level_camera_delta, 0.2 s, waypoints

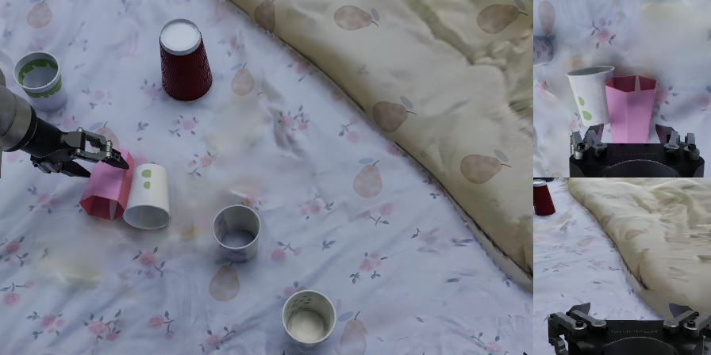R 366 799 176, -21 56 80, 96 -4 27, 104. L -244 868 450, 44 89 11, -90 44 3, 72. Camera 913, 0 89 45, 100 0 0

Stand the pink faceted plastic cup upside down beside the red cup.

L501510497499500500499
